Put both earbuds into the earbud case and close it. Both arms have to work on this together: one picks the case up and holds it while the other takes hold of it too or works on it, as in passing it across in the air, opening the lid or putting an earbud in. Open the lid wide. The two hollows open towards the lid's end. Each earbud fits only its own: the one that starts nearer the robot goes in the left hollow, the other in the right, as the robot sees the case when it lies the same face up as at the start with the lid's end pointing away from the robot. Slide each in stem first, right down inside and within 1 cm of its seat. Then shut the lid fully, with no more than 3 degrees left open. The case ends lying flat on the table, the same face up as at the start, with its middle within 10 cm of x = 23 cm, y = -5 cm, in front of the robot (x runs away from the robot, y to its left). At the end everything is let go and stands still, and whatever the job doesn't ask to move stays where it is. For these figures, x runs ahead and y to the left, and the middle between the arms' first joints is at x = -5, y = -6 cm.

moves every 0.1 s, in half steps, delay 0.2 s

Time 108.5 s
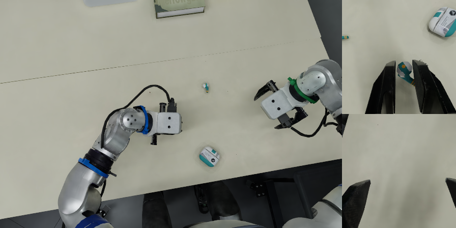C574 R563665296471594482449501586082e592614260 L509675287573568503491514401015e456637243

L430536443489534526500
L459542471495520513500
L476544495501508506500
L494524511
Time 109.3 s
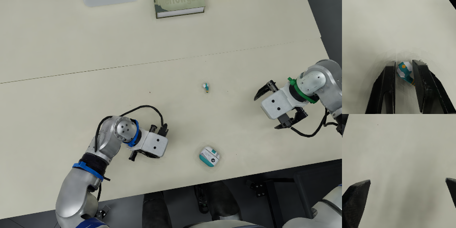C574 R563665296471594482449501586082e592614260 L496688272555579474462495408015e455639241

L499490514507496497500
L497490514507496497500
L498492510
L499494506
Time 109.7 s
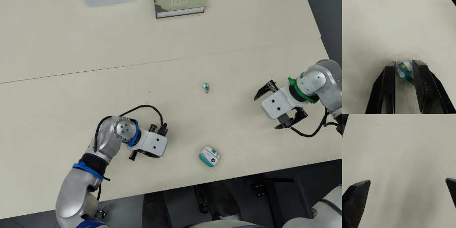C574 R563665296471594482449501586082e592614260 L496688273556579475463497407015e455639241

hold
hold
hold
L500504500
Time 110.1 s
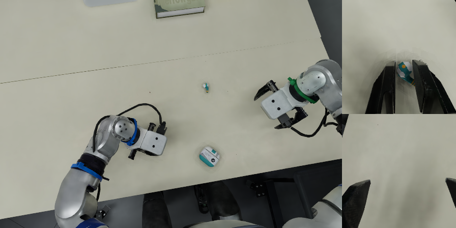C574 R563665296471594482449501586082e592614260 L496687274556579477464499407015e454639241

L500510500
L500514500
L500518498
L502518498
L501518496e504496509
L501518496e504494509
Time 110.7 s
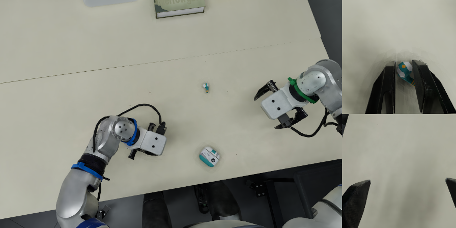C574 R563665296471594482449501586082e592614260 L496689274557579478464500407015e455639241

L501518494
L500500500500500500500
hold
hold
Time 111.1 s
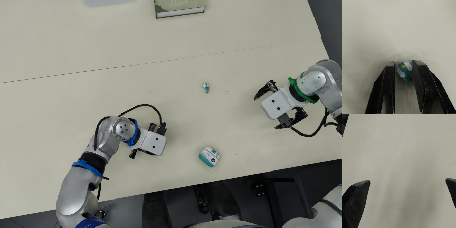C574 R563665296471594482449501586082e592614260 L496690274557579478463501407015e455638242

hold
L500502498498500500524
L500502498498500500524
L500502500498500500515
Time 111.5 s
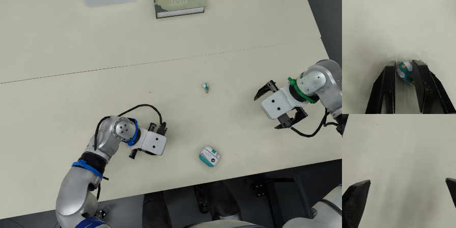C574 R563665296471594482449501586082e592614260 L496690274557580479463501407019e455638242

hold
hold
hold
hold
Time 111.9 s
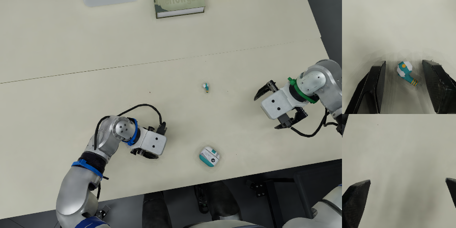C574 R563665296471594482449501586082e592614260 L496690274557579478463501407038e455638242

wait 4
L500486500
L500470500
L532452494500492492540
L565440491501486484540
L607440483501476474529
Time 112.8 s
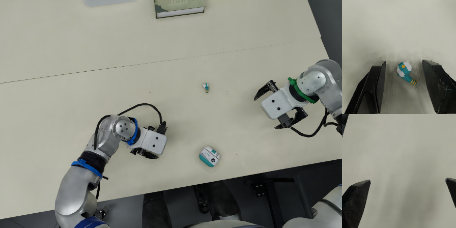C574 R563665296471594482449501586082e592614260 L496688274556579478464500407045e455637242

L629444479500472467509
L638456472499462465500
L640464473499454465500
L628474472500448467500
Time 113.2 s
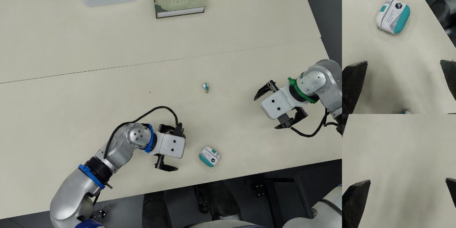C574 R563665296471594482449501586082e592614260 L514680271570570486478503403080e454638240

L615480478502442470500
L575484490503438476500
L545484501504436480500
L511486508505434487500
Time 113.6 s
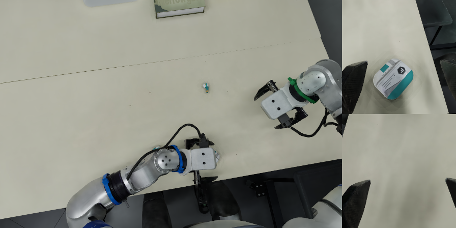C574 R563665296471594482449501586082e592614260 L535678266582556510511503401080e458647237

L499484506504434489500
L472482509504434493500e528552432
L453478509501434496500e526544430
L445500511502440500500
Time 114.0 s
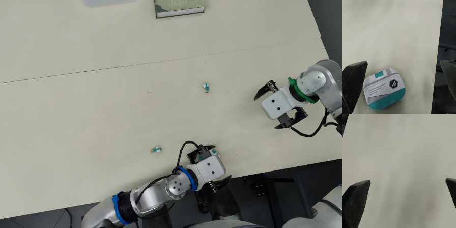C574 R563665296471594482449501586082e592614260 L538677266575551543549500413080e463658228

L449520508502448500500
L470518506504468501500
L487502504504486499500
L500494500
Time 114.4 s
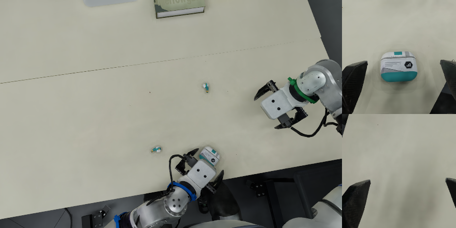C574 R563665296471594482449501586082e592614260 L529680267556552565576499435080e466663217

L503494496
L503494496
L503494496
L503494495
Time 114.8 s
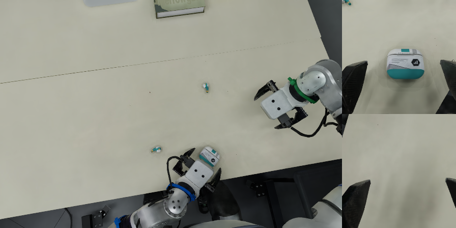C574 R563665296471594482449501586082e592614260 L528680268553551567578500438080e466663215

L503496495
L503498496
hold
hold
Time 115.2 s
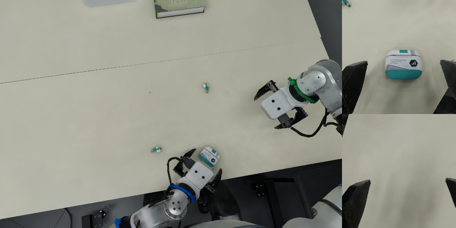C574 R563665296471594482449501586082e592614260 L528679267554550568578500438080e466664215

hold
L504514503502500500491
L505524505502502500491
L505532507500502502495
L505528507
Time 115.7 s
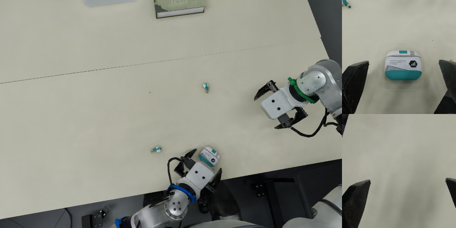C574 R563665296471594482449501586082e592614260 L529680268554549568578500438074e466664214

L505524507
L505518507
L503512505
L503510505
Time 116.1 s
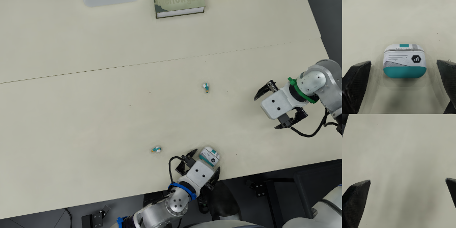C574 R563665296471594482449501586082e592614260 L529685268554551567578501437072e466663214

L505512505
L505516507
L505512505
L501506504
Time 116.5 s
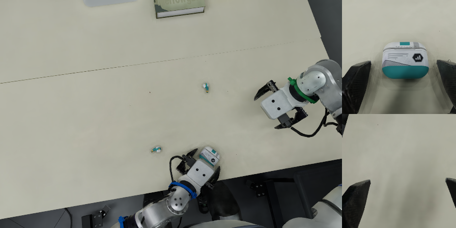C574 R563665296471594482449501586082e592614260 L530687269554551567578501437072e466664214

L502500502500500498460
L502500502500500500460
L500500502500498500460
L500502502500498500460
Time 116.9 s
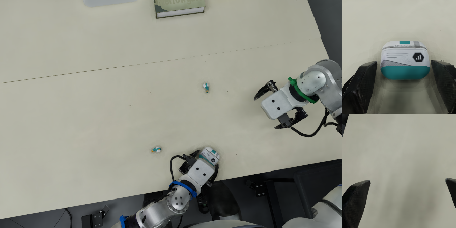C574 R563665296471594482449501586082e592614260 L530688269554550567578501437056e467664214

L500500500500500500460
L500500500500500500460
hold
hold
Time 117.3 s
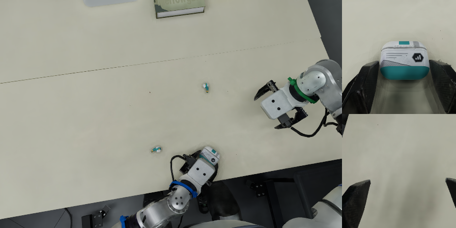C574 R563665296471594482449501586082e592614260 L530688269554550567578500437053e467664214

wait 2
R454478493506500509460 L495456503504502499490
R411456486513500519460 L490410508506506499490
R376440475515498525460 L466400526524518493490
R367438472515498527460 L441422539537528489490
R369438472515500525464 L424444552547534487490
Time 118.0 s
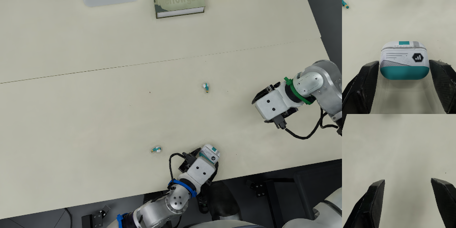C574 R555660295466593487450493586043e592612259 L529680271556548568576503435053e465662216

R371438472515500525481 L430434564555534480490
R371438472515500525500 L426438565556536483490
R373438473515500525500 L420440564556536483490
R386466477512500521500 L414442564556534487490
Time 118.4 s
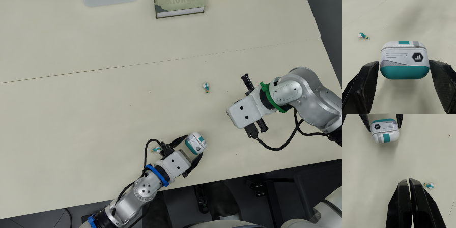C574 R532648292451587497452476584000e590608260 L518671278572528563562513423053e453653215

R399498484509500516500 L408442563556532487490
R424534493504502509500 L434458544539518489490
R439550498 L456474524520504494490
R469540502e475530522 L478484508509498498490
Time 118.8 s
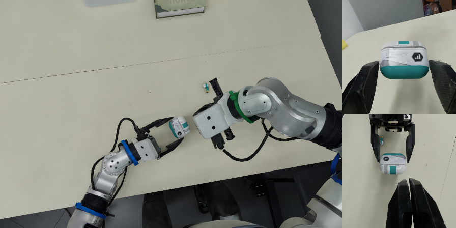C574 R513643288441581503455465582000e583607266 L507664288587505549545532417053e454653220

R487520502e488522510 L486482509507498497490
R499500506 L486484511505496497490
R498496502 L487482512505496497490
L490484508
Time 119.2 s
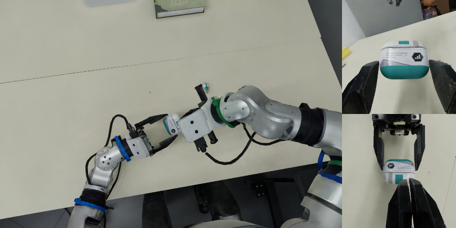C574 R507649288441580503457465583000e579611269 L504663288588502547544535417053e455653222

L493490505
L495496503
hold
hold
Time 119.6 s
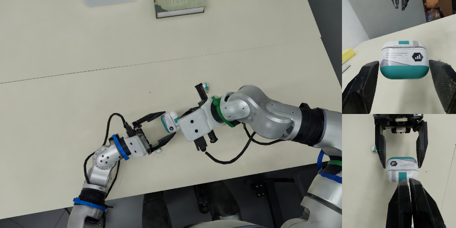C574 R507649288440580504457464583000e579611270 L503661290588500548545536418053e455653223

hold
hold
R490512500501500496500
R482526498503502495500
R479536502504504493500
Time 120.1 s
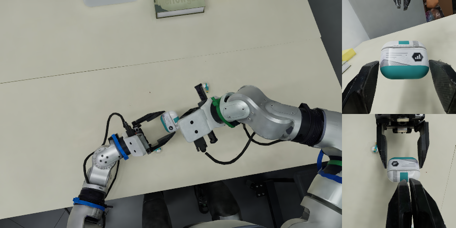C574 R507649288441580503456464582000e578612270 L503661290587500548545536419053e455653223

R484536507505506493500
R492532509503504495500
R499526514503506496500
R503520515
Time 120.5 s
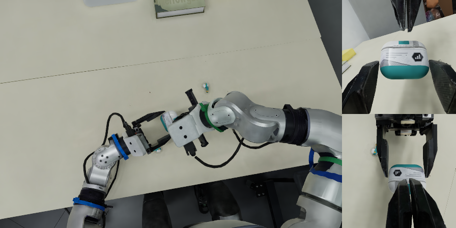C574 R503654287443582505455464582000e574613272 L503661290587500548545536419053e455653223

R505518517
R505512515
R504506511
R507504514
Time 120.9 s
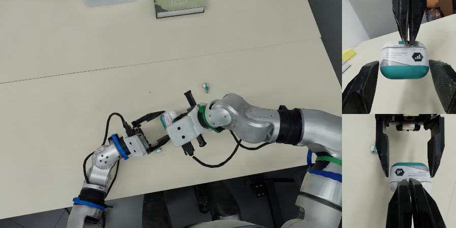C574 R503658288444583505455464582000e574615272 L502661290587500549545536419053e455653223

R511504514
R515502515
R517504518
R517506518
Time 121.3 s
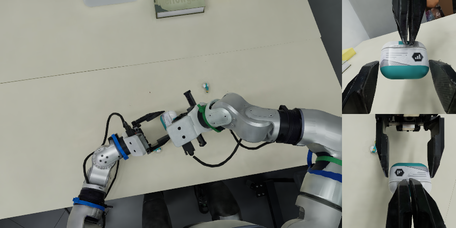C574 R503658288443582505454464581000e574615272 L502662290587500549545536419053e455653223

R517506518498504500500
R519508518498504502500
R519508518495502505500
R517510518495502505500 L502496498
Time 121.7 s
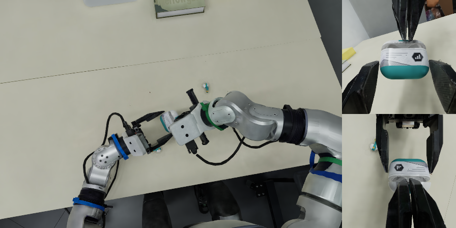C574 R504657289443582504454463581000e576615271 L502662290587501549545536418053e455653223

R517510518495500507500 L502496498
R513512517 L504496499
R513512517 L504496499
R507512514 L504498499
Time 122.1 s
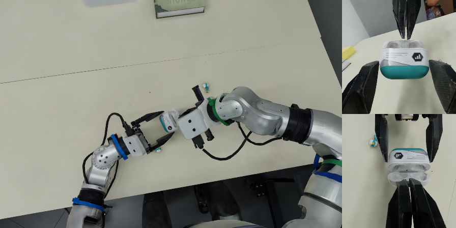C574 R507659291440580502455464582000e578617270 L502662290587501549545536419053e454653223

R511514516 L497508504
R515516519 L498506502
R519514518 L498504500
R522500514501506496500
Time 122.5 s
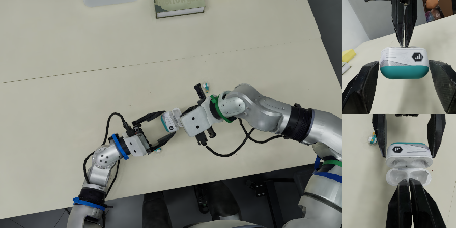C574 R508660292438579501455463581000e579618270 L503661290588500548545537419053e455653223

R525488509501506496500
R517470495499506496500
R497448475 L498504502
R490458478 L498504502
